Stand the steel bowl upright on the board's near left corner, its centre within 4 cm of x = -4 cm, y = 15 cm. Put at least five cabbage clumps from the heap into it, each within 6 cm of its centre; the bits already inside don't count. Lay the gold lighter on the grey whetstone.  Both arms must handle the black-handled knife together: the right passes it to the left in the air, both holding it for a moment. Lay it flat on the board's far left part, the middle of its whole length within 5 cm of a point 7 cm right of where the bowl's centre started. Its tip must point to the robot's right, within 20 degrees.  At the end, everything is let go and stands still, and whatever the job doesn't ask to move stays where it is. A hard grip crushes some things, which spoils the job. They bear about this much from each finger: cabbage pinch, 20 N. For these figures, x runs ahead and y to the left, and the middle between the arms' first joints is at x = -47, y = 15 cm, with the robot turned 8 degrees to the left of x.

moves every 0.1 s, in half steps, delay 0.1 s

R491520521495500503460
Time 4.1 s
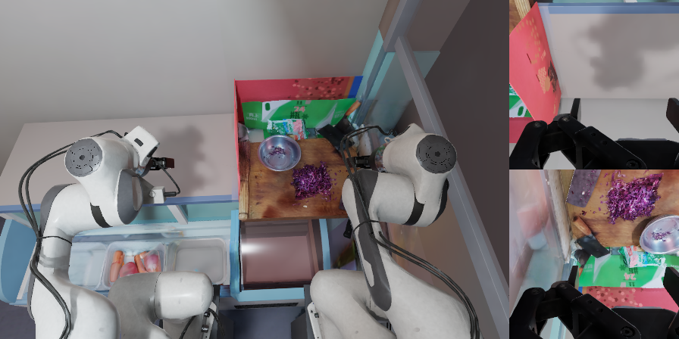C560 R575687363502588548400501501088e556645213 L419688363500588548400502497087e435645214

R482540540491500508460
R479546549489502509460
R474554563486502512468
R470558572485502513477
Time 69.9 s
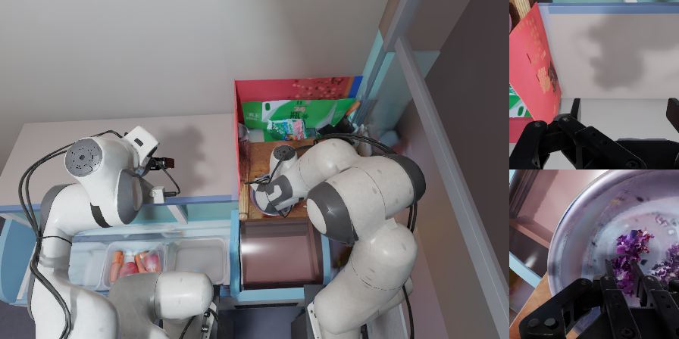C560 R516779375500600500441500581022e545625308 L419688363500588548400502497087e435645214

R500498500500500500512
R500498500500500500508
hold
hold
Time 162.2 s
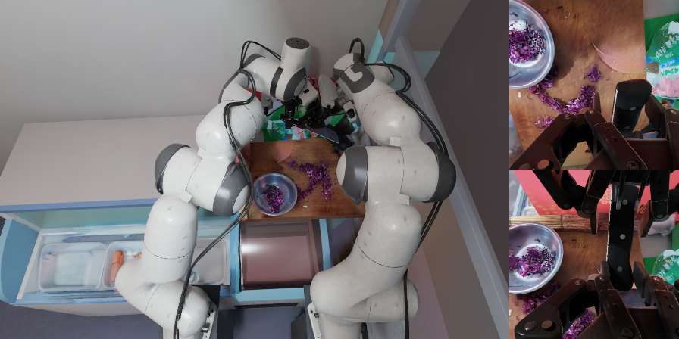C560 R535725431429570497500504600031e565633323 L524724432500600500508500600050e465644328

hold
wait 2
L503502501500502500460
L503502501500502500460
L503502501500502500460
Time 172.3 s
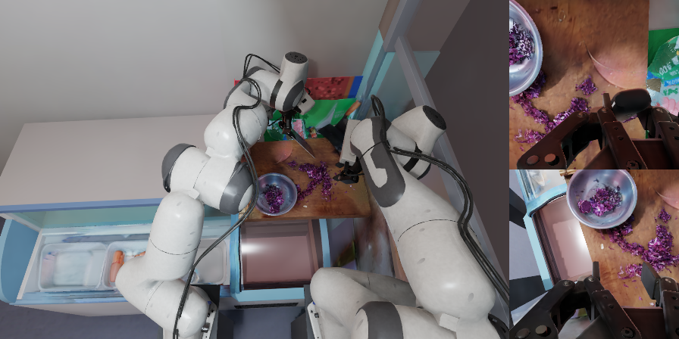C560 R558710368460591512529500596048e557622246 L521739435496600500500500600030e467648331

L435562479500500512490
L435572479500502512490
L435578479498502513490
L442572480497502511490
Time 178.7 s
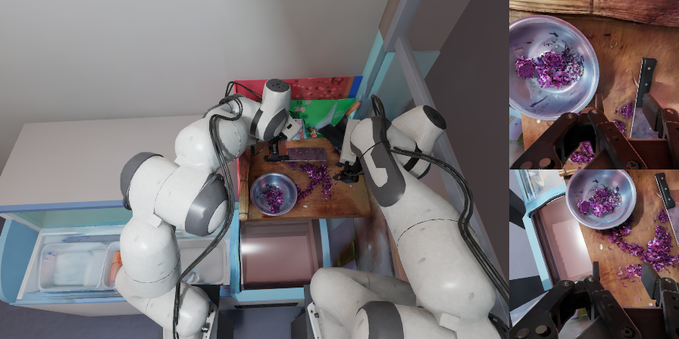C560 R558710368459590513529500596048e557622246 L508742409498600500492500600045e456629312

L502508496500490496500
L504504500500490496500
L504502502500492496500
L502498503
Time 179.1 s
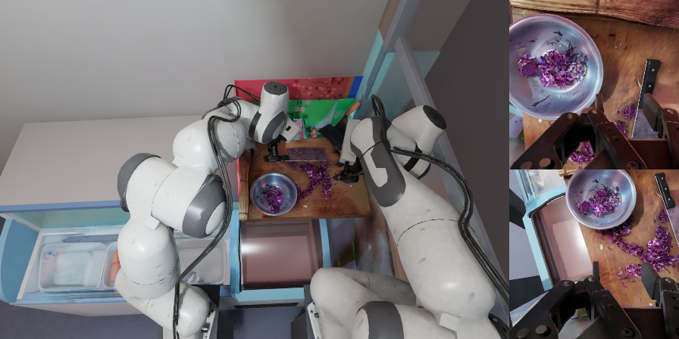C560 R558710368459590513529500596048e557622246 L508742407499600500490500599045e455628311

hold
hold
hold
hold
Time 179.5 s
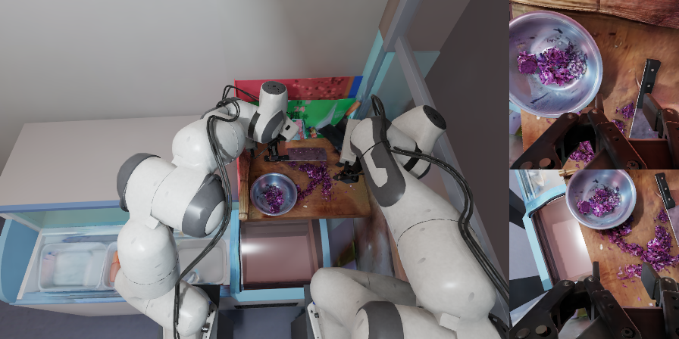C560 R558710368459590513529500596048e557622246 L508742408500600500488500599045e455628311

hold
hold
hold
hold
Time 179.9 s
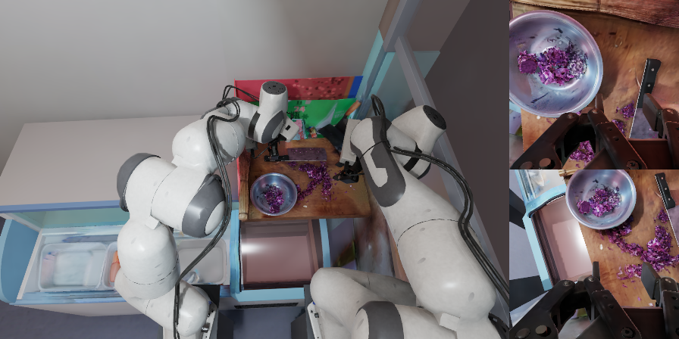C560 R558710368459590513529500596048e557622246 L508742407500600500488500599045e455628311

hold
hold
hold
hold
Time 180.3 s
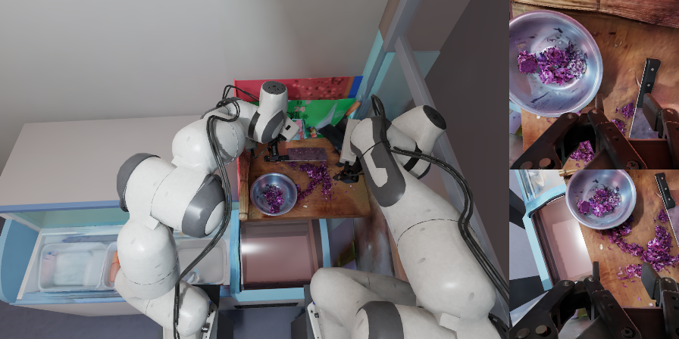C560 R558710368459590513529500596048e557622246 L508742408500600500488500599045e455628311

hold
hold
hold
hold
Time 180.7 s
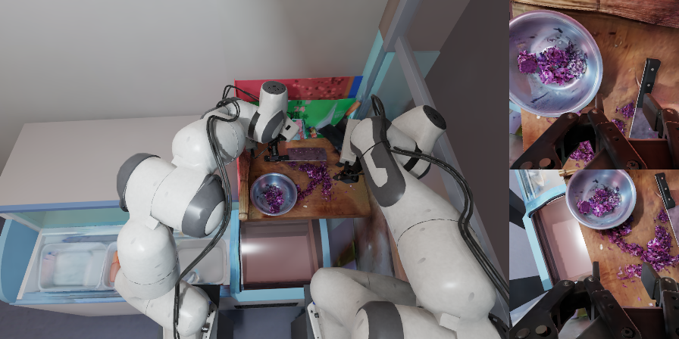C560 R558710368459590513529500596048e557622246 L508742408500600500488500599045e455628311

done
